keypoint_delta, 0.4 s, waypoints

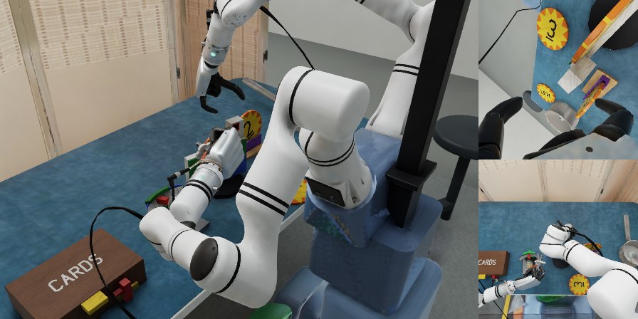R -30 522 1079, 63 77 9, -75 58 32, 92, tips -1 74 141, -9 152 157, -18 81 95, -35 85 84, -51 84 72. L -65 549 871, -40 48 78, 80 -23 55, 15, tips 0 94 119, 20 111 155, 26 76 99, 42 76 86, 54 81 69. Camera 762, 0 55 84, 100 0 0

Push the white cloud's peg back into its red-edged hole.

R527500525513476555499510471t500499501i500501500 L597526587476504486501494502t500500500i500499500
